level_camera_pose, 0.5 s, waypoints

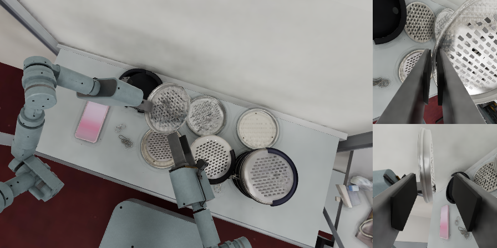R -20 698 89, -31 17 94, 43 90 -2, 44. L -114 731 191, 57 82 -4, 80 -57 -17, 6. Camera 914, 0 98 19, 100 0 0
R495675272469517594543590498044 L472683298557582496580443483006

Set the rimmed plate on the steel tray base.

R492673278471519594547588497032 L472683298557582496580443483000
